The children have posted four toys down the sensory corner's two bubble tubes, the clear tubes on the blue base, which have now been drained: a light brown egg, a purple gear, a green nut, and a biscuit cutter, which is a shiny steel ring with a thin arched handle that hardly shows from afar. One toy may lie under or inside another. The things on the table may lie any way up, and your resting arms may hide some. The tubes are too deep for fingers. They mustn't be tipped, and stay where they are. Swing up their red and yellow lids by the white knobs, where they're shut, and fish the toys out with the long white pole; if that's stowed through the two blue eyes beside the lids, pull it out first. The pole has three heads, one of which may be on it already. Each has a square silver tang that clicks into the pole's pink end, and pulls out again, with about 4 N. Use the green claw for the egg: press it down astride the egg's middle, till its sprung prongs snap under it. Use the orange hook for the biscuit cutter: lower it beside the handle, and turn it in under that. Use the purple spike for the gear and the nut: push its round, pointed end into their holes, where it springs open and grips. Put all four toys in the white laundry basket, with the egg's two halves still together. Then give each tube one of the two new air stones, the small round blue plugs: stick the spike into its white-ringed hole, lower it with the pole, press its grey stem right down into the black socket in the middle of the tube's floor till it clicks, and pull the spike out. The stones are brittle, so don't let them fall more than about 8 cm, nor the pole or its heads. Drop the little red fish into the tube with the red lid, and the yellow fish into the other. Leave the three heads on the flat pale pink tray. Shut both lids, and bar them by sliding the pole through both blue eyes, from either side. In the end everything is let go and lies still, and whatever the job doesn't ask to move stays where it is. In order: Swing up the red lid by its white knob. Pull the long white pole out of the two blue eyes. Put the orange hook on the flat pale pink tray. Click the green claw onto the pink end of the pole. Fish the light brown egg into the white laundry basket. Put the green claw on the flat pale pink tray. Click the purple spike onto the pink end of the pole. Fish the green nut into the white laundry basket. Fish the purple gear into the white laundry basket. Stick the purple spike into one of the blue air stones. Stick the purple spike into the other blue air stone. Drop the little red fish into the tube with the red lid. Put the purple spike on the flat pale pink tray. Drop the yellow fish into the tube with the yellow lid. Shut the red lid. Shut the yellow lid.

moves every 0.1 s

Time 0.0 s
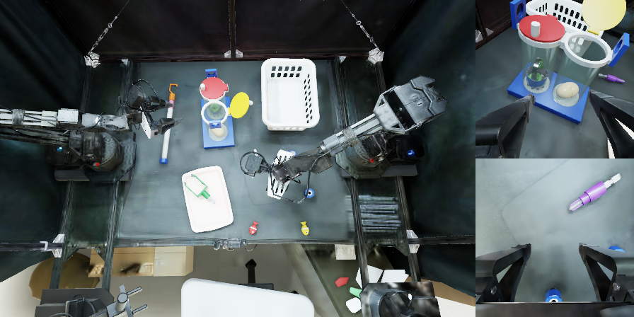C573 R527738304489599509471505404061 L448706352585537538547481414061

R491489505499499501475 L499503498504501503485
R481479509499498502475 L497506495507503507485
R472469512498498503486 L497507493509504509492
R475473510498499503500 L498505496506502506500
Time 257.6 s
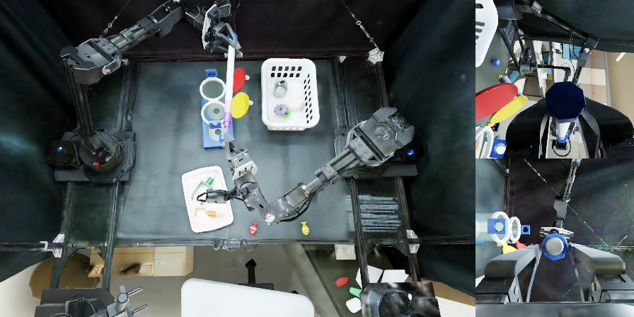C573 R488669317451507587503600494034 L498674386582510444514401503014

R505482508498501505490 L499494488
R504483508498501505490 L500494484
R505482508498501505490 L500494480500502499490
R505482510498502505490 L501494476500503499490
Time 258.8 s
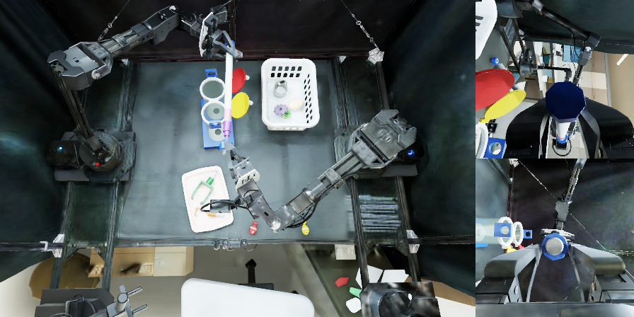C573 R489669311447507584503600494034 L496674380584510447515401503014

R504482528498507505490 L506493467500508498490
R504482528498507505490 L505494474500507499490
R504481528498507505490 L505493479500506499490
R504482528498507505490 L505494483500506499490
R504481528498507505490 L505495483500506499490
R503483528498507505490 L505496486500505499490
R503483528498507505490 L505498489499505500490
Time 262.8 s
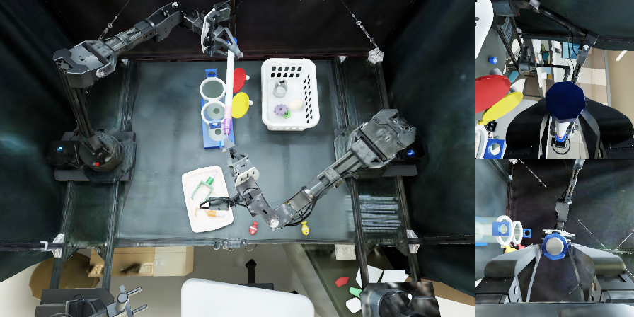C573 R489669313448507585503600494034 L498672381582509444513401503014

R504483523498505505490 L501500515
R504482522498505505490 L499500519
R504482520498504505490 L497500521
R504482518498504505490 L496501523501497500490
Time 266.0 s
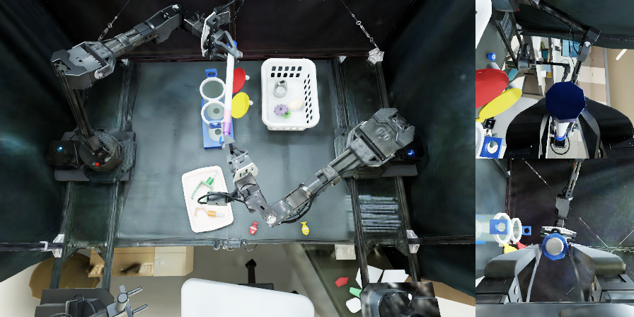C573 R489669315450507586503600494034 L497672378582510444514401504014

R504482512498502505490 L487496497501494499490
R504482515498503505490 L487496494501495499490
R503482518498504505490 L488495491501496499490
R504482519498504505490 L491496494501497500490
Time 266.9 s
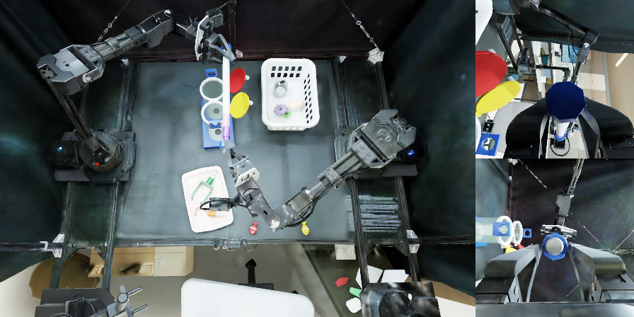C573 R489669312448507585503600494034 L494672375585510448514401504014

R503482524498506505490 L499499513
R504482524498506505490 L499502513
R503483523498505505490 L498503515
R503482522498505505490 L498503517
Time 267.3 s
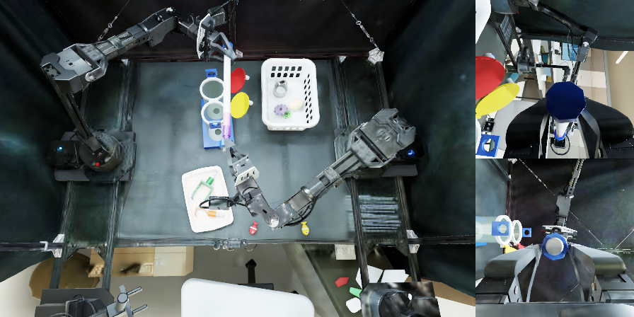C573 R489669313448507585503600494034 L495671376584510446513401503014

R503483522498505505490 L498502519
R503483520498504505490 L497503521
R503483519498504505490 L497503523501497500490
R504483518498504505490 L497503522501496500490
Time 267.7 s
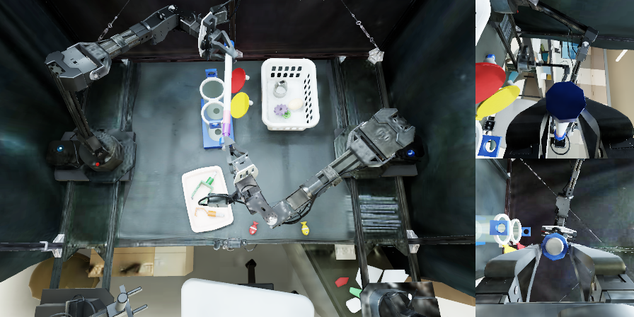C573 R489669315449507586503600494034 L496671378583509445513401503014

R504483516498503505490 L496503520501496500490
R504483515498503505490 L495503519500495500490
R504483514498503505490 L494504518500496501490
R504483514498503505490 L494503519500495501490
R504483515498503505490 L494503519501495500490
R504483514498503505490 L495503518501495500490
R504483514498503505490 L495503518501495500490
R504483514498503505490 L495503518501495500490
R504483514498503505490 L494502518501495500490
R504482514498503505490 L494502518501496500490
R504482514498503505490 L494502518501496500490
R504482514498503505490 L494502518501495500490
R504483514498503505490 L494502518501495500490
R504483514498503505490 L494502518501495500490
R504483514498503505490 L495502515501496500490
R504483514498503505490 L496502512501497500490
R504483513498503505490 L497502509
R504482514498503505490 L499502506501498500490
R504483514498503505490 L499502504
R504483513498502505490 L500502504501499500490
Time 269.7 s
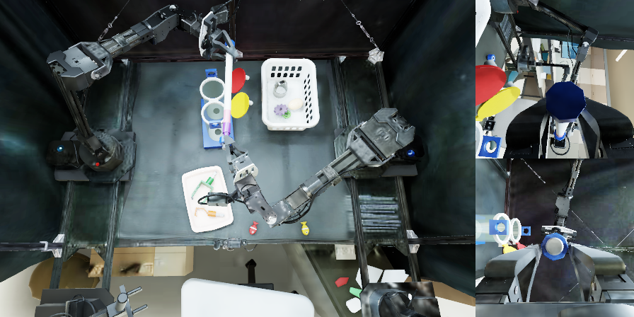C573 R489669315450507586503600494034 L496672378583509445513401503014

R504483514498503505490 L499502504
R504483515498503505490 L499503505
R504482515498503505490 L498502506
R504482516498503505490 L499502506
R504483515498503505490 L499502506
R504482516498503505490 L499501505
R504483515498503505490 L498503506
R504483516498503505490 L498502506
R504483516498503505490 L498502505
R504483515498503505490 L498502505
R504483515498503505490 L499503506
R504482515498503505490 L498502506
R504483515498503505490 L499502505
R504483516498503505490 L498502505
R504483515498503505490 L498502506
R504483515498503505490 L499502505
R505483515498503505525 L499502506
R504482515498503505525 L499502505
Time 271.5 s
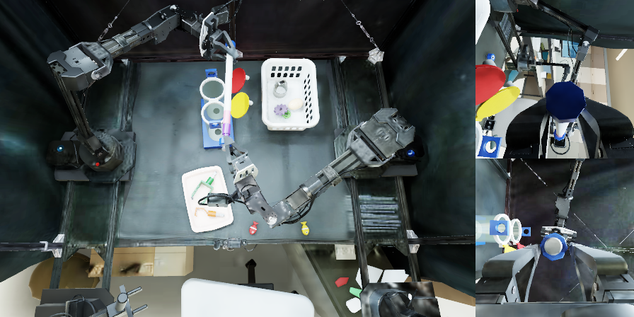C573 R488669315450507586503600494045 L497672376582509443513401503014

R504482515498503505521 L498502506
R505482511498502505500 L497502513501496500490
R505482508498502505500 L495502517501495500490
R505482507498501505500 L495502519501495500490
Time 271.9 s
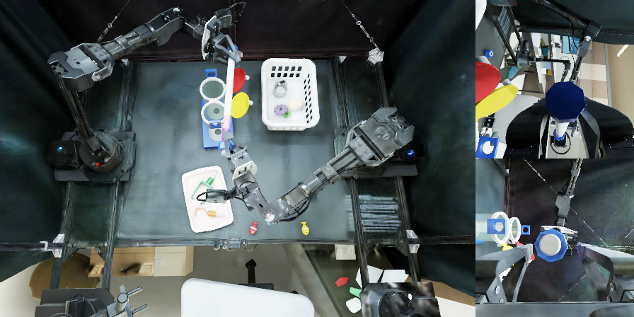C573 R488669317451507587503600494057 L498672374581509442513401503014

R504483507498501505500 L494501518501495500490
R507483492498501505500 L494503518500495501490
R510483478498501505500 L495502519501495500490
R510484471498500504500 L495502519501495500490
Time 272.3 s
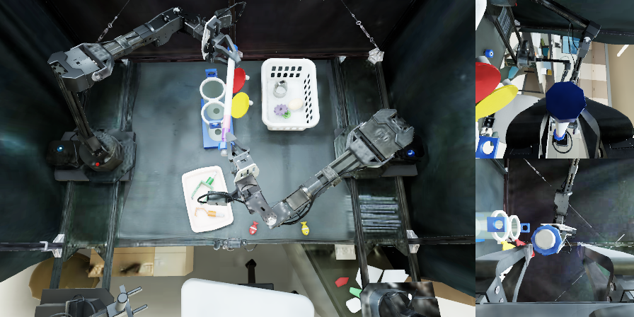C573 R490667314452507588502600493057 L498672374581509442513401503014

R515495469498497499500 L490491526507494500490
R521504474498496494500 L486481533514494501490
R519504482498497494500 L485479535515493501490
R522509489498496491500 L484473532517493499490
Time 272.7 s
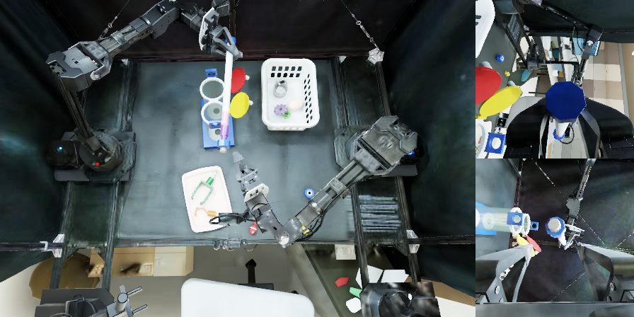C573 R496673304449512585512599494057 L496668378581518444515402490014

R525513495497495489500 L484470529519493499490
R522508498497495491500 L485473525516494499490
R523509497497495490500 L484471524517493499490
R525513496497494488500 L484471525519493500490
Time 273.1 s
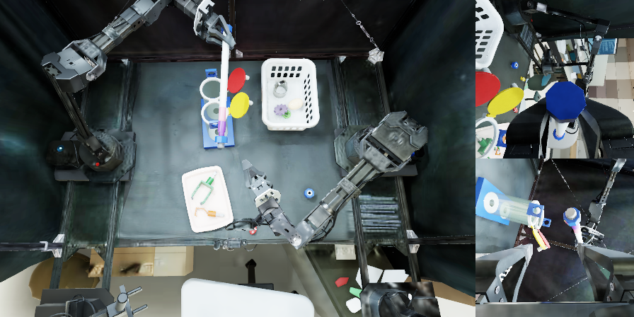C573 R503682302447521582529596495057 L494660380581529449516405472014

R522509497497495491500 L485473524517493499490
R523510496496494490500 L485472523517493499490
R524514496497494488500 L485471523518492499490
R521510496497495490500 L486473522516493499490
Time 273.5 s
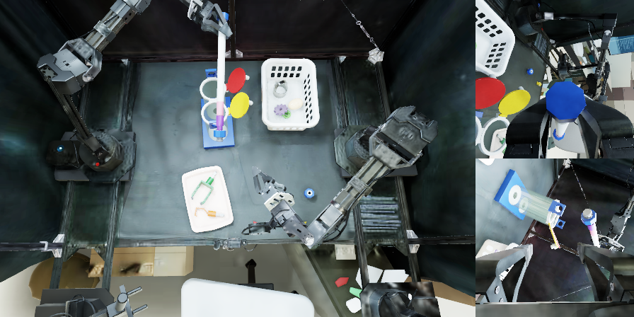C573 R510689300446529579544590496057 L492653382581537456517411457014

R522513496497495489500 L486472521517493499490
R524516496496494487500 L485471520519493499490
R520512496496495490500 L486475519516493499490
R521513495497494489500 L487473516517493498490
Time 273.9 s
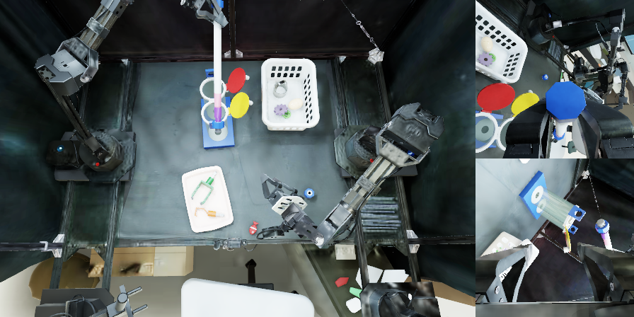C573 R519699298447540575560580499057 L489645384582546466519422440014

R524517495497494487500 L487472515519494499490
R520513495497495490500 L487475515516494499490
R521514494497495489500 L487476514517494499490
R523518494497494487500 L487476514518493499490
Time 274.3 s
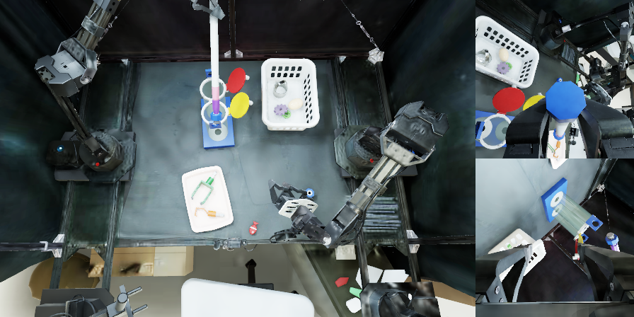C573 R525706296449548571571570503057 L488639384582552475520433428014

R520514495497495489500 L488479514516493499490
R521515494496495488500 L488479512517494498490
R523518494496494487500 L488481513519493499490
R519515495497495489500 L488483512517494498490
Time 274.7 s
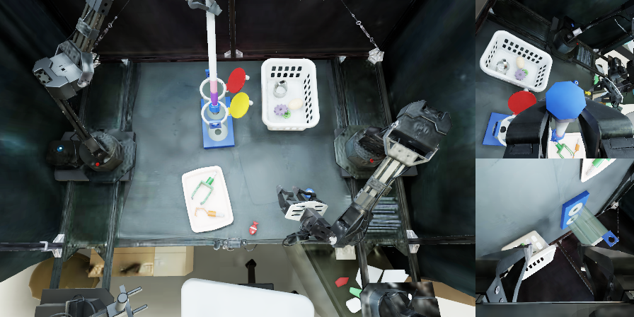C573 R534716294454559567583555508057 L486633382582556488522450416014

R520516494497495488500 L489486510517494498490
R523520493497494486500 L490490510519493499490
R520517494497495489500 L491494512516493499490
R521519493497494488500 L492497510516494500490
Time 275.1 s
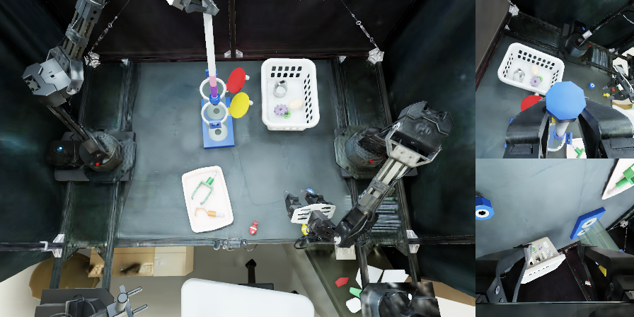C573 R542724292460566563590541513057 L485629379582557500523467408014

R524523494498494485500 L491498510518493500490
R520519494498495487500 L492498510516494500490
R522522494498495487500 L492499508517494500490
R524526493498494485500 L493502509518493501490
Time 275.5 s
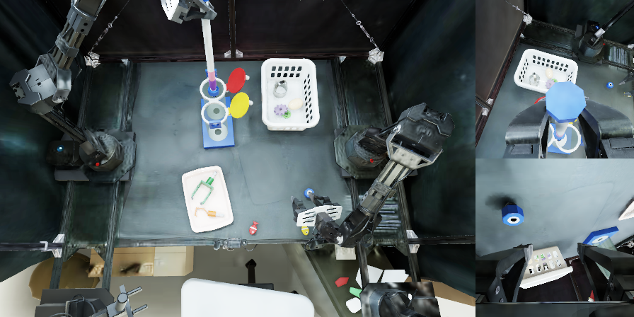C573 R549732290468574560595526519057 L483628376581557512525485404014

R520521494499495487500 L493502510516494501490
R521522493499494487500 L494515512512495500490
R524526493499494485500 L494529516510494500490
R521522494498495486500 L494528518507494500490
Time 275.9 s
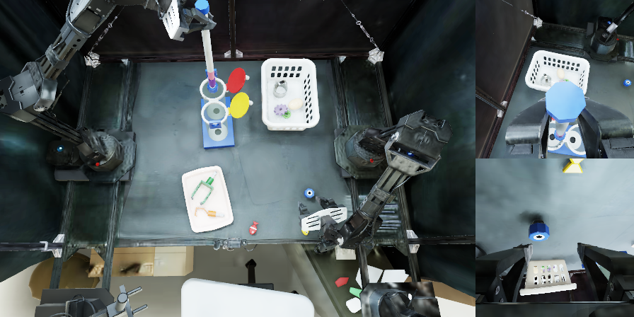C573 R557741287477578557596509526057 L483633374581555520526498403014

R512511497499497492500 L495532517505495500490
R504503499499499497500 L496538517503495500490
L496529518503495500490
L496531518503496500490
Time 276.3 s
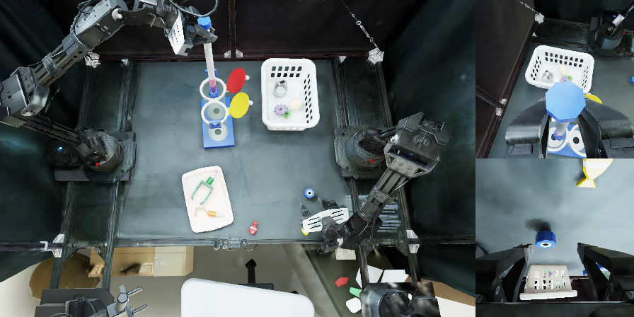C573 R559743287479580557596505528057 L483642373581555521526499403014

L495536518502496500490
L495538519502496500490
L495540519502495500490
L494542519502495500490
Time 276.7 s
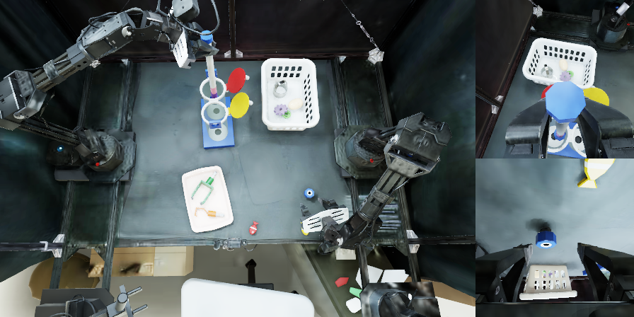C573 R559743287480580557596505528057 L483656373581555521526500403014

L495541519502495500490
L494528519502495500490
L494524519502496500490
L494523519502496500490
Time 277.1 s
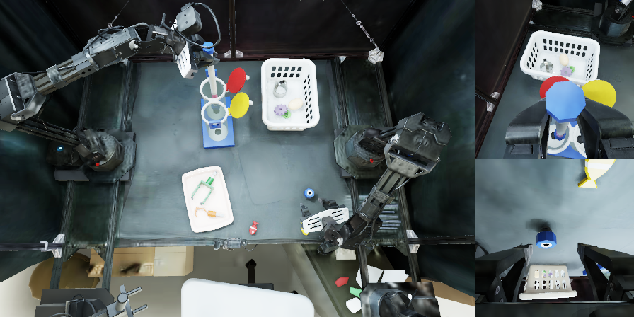C573 R559743287480580557596505528057 L483665373581555521525500403014

L494523519502496500490
L493520519502495500490
L493516519502495500490
L494514519502495500490
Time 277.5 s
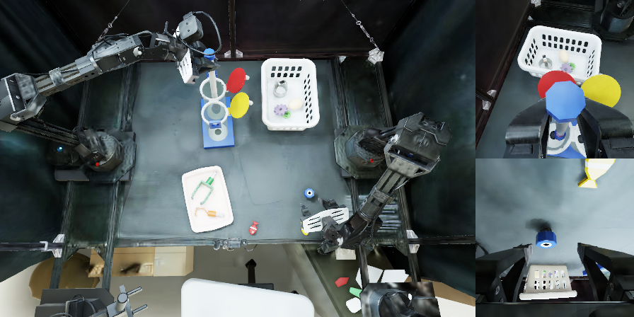C573 R559743287480580557596505528057 L483671373581555521525499403014

L493510520502495500490
L494509518502496500490
L494510519502496500490
L494510518502495500490
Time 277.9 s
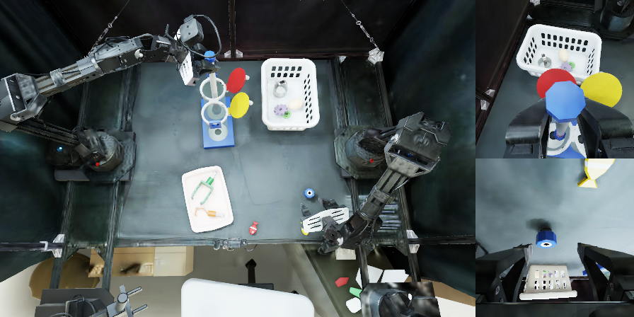C573 R559743287480580556596505528057 L483673373581555520525499403014

L493511518502495500490
L494511518502496500490
L494508518502495500490
L493506518502495500490
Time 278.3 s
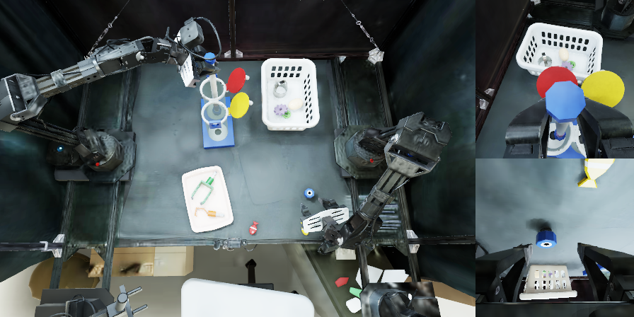C573 R559743287480580556596505528057 L483675373581555521525499403014

L494504518502496500490
L493504518502496500490
L494505519502495501490
L494505518502495501490
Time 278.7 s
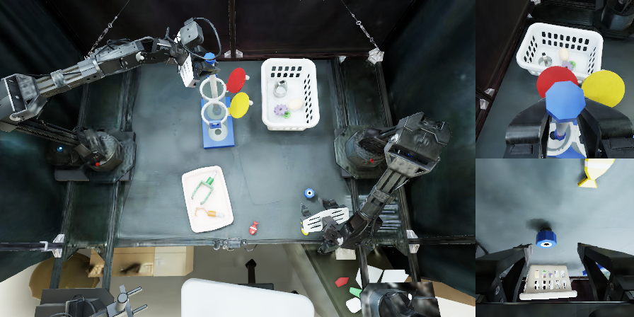C573 R559743287480580556596505528057 L483675373581555521525499403014

L494504518502496501490
L494504518502496500490
L494503518502496500490
L494503518502496500490
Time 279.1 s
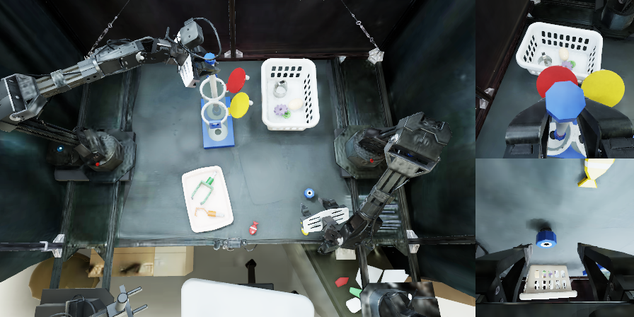C573 R559743287480580556596505528057 L483675373581555521525499403014

L494504518502495500490
L494503518502495500490
L494504518502496500490
L494504518502496500490
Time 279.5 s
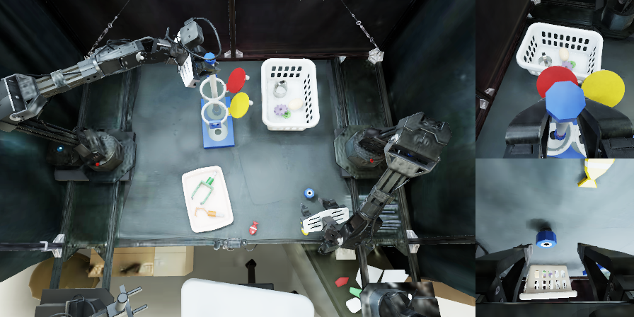C573 R559743287480580556596505528057 L483675373581555521525499403014

L494504518502495500490
L494504519502495501490
L494505518502496501490
L494503518502496500490
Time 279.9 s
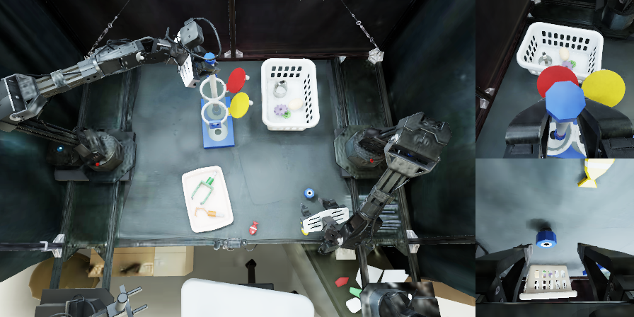C573 R559743287480580556596505528057 L483675373581555521525499403014

L494504518502495500490
L494504518502495500490
L494504518502496500490
L494505518502496501490
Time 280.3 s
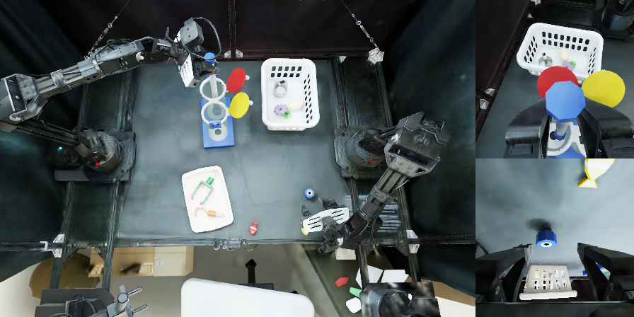C573 R559743287480580556596505528057 L483675373581554521526499403014

L494505518502496501490
L494505518502496501490
L494504519502495500490
L494504518502496500490
L494504518502496500490
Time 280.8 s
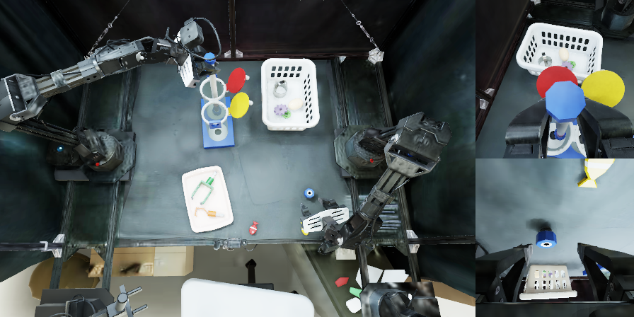C573 R559743287480580556596505528057 L483675373581555521525499403014

L494504518502495501490
L494505519502495501490
L494504519502495500490
L494504518502496500490
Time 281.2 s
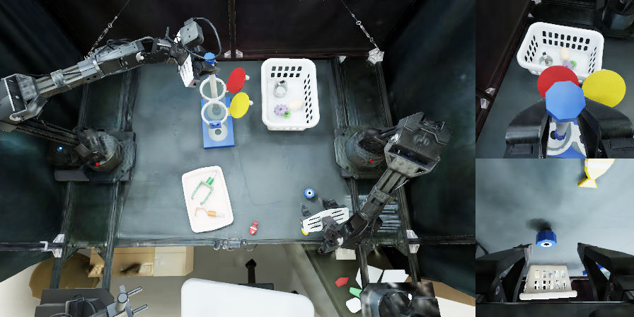C573 R559743287480580556596505528057 L483675373581555521526499403014

L494503518502496500490
L494503517502496500490
L494504518502495500490
L494505518502496501490
